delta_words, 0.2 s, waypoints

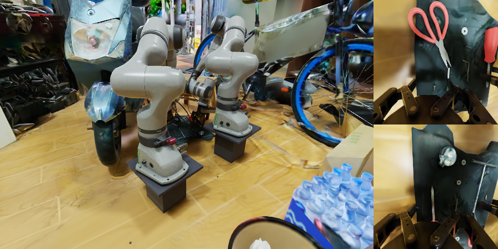R 82 698 1297, -24 96 -11, -86 -26 -43, 88. L -102 699 1217, 24 97 9, 90 -26 34, 88. Camera 727, 0 47 88, 100 0 0

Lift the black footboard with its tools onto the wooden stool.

R left 14 up 18 near 9 tipnear 1 ccw 3 tipleft 1 close 1 L right 23 up 23 near 1 tipaway 1 ccw 2 tipright 1
